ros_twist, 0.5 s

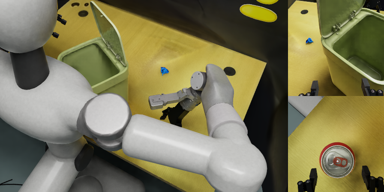R 243 -280 134, -31 32 -89, 71 70 0, 71. L 308 225 343, 25 -83 -50, -96 -29 0, 68. Camera -247 -454 1049, 51 28 -82, 49 -87 0

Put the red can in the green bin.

right_twist: {linear: {x: -0.015, y: 0.013, z: -0.042}, angular: {x: 0.00, y: 0.00, z: 0.00}}
right_gripper: {position: 0.071}
left_twist: {linear: {x: 0.000, y: 0.000, z: 0.000}, angular: {x: 0.00, y: 0.00, z: 0.00}}
left_gripper: {position: 0.071}
